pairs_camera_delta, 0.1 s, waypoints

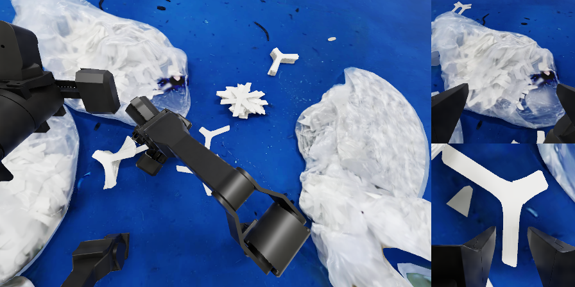R -163 11 572, -29 14 95, 53 -80 28, 32. L -252 -118 304, -14 -62 77, 98 0 18, 86. Camera 605, 16 -22 -96

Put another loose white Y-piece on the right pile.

R: position x=-1 y=-1 z=+3 rotation rx=+0.2 ry=+0.0 rz=-0.5 grip=-5 | L: position x=+0 y=+0 z=+0 rotation rx=+0.0 ry=+0.0 rz=-0.1
